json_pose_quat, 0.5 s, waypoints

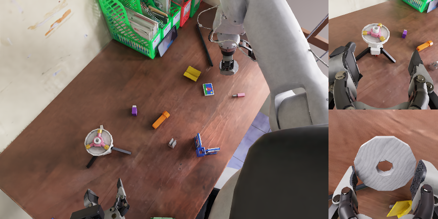R 139 -619 58, -25 -5 -97, -17 98 -1, 84. L 392 22 248, 58 -78 -25, -79 -61 10, 73. Camera 229 -14 903, 12 -34 -93, -94 -34 0
{"right": {"position": [0.139, -0.619, 0.058], "rotation": [0.128, 0.086, -0.988, 0.016], "gripper": 0.084}, "left": {"position": [0.392, 0.022, 0.248], "rotation": [0.304, 0.722, -0.320, 0.533], "gripper": 0.073}}

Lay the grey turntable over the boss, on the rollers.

{"right": {"position": [0.236, -0.586, 0.066], "rotation": [0.124, 0.162, -0.978, 0.032], "gripper": 0.043}, "left": {"rotation": [0.303, 0.723, -0.320, 0.533], "gripper": 0.074}}
